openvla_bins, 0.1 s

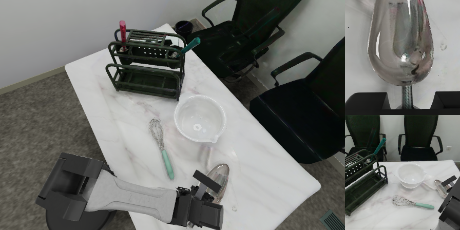R 89 362 579, 41 39 82, 75 36 -55, 16. Camera 724, 0 -44 -90

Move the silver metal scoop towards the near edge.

128 128 128 128 128 128 0
